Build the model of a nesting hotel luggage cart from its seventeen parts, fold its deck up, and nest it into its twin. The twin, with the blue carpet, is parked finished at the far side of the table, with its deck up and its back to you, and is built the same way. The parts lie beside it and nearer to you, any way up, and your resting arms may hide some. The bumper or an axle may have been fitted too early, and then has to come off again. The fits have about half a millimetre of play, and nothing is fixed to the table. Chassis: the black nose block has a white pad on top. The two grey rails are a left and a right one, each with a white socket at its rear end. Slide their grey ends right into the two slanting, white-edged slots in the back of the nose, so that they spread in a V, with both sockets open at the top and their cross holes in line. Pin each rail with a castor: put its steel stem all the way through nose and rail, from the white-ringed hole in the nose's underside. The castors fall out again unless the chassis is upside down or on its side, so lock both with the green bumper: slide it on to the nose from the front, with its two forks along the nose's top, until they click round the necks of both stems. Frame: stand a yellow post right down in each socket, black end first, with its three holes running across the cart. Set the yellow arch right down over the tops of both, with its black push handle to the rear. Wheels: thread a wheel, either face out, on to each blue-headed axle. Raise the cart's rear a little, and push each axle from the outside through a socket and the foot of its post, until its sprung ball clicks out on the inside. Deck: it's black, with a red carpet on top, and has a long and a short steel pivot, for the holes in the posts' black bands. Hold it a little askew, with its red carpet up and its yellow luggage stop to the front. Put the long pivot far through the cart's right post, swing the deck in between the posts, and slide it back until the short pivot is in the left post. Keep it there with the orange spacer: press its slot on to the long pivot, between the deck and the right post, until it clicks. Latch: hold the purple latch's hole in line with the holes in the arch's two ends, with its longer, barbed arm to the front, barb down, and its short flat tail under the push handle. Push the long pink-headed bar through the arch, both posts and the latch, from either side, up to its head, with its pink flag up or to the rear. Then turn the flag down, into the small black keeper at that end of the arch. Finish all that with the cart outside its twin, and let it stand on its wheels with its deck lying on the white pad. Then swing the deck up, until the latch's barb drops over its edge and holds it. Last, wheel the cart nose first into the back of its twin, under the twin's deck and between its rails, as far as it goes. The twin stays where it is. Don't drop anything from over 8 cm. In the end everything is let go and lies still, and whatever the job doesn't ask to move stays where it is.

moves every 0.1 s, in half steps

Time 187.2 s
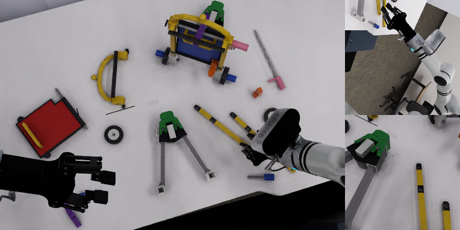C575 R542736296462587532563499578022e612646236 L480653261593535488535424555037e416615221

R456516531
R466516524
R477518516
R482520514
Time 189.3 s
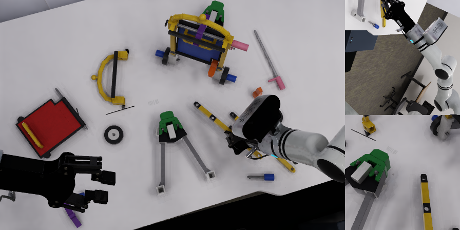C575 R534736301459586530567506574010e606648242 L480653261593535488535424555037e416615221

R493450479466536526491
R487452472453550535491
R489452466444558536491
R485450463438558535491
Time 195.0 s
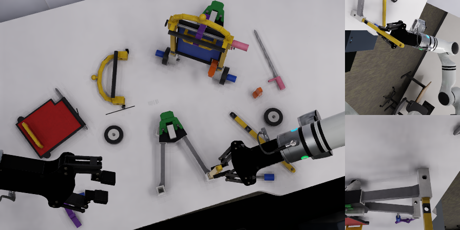C575 R522716275417549476530503405010e600647250 L480653261593535488535424555037e416615221

R502502501500500500510
R500502500500500500508
hold
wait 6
R515490504
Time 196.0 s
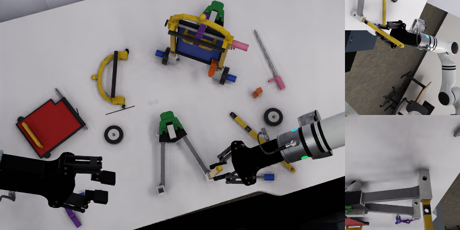C575 R523716275416549476530503405019e601647250 L480653261593535488535424555037e416615221

R531480509
R548480513509496498506
R555484511519492497506
R559502506541482493505
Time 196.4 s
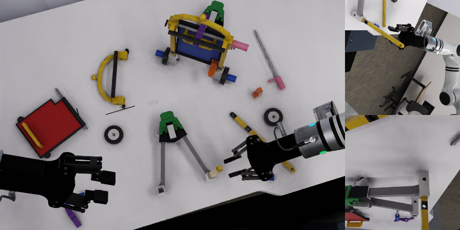C575 R531713277418553477535514407024e606645248 L480653261593535488535424555037e416615221

R559520498559474489500
R562532494569466484500
R566536493574460481500
R569536496574452479500
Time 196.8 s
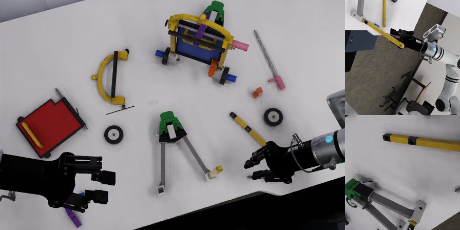C575 R543718276430570487561550438025e614644237 L480653261593535488535424555037e416615221

R570536495573450477500
R568534496569448476500
R568534494566446473500
R569532496562444470500
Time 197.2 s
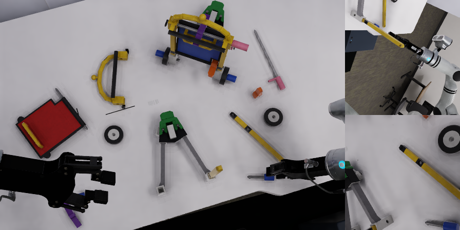C575 R556725276446584501584554496025e620642226 L480653261593535488535424555037e416615221

R568532494559442467500e512488441
R568532494556440464500e509488446
R564532493552438463500
R559528496543444464500
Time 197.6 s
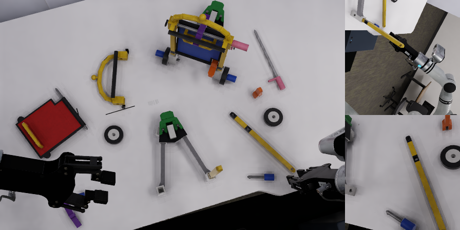C575 R569732275465592516583523551025e622639217 L480653261593535488535424555037e416615221

R555524497534452466500
R536516498524464473500
R525510499517476482500
R510504501508488492500
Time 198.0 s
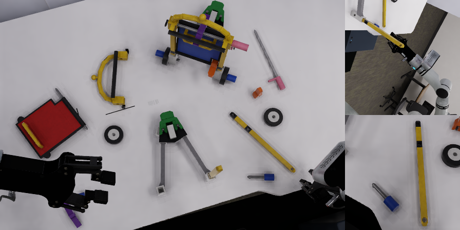C575 R576735274476594524570500571025e623637212 L480653261593535488535424555037e416615221

R504500499
R500498500
hold
hold
R487504511
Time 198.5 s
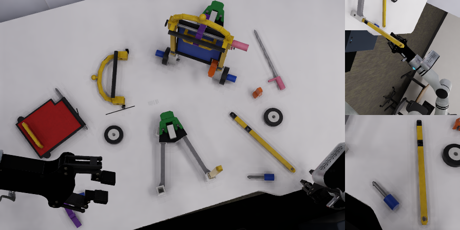C575 R576735274476594524570499572025e622638213 L480653261593535488535424555037e416615221

R475510524
R466514532
R467518530
R475522522
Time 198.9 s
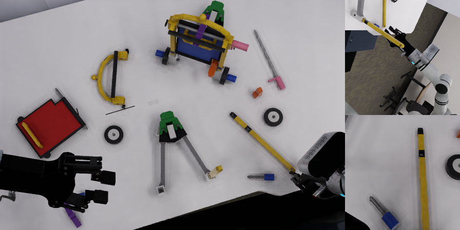C575 R570739280476594524570499572025e618642218 L480653261593535488535424555037e416615221

R482526514
R489526509500500500492
R490524507500500500492
R493514504500500500494
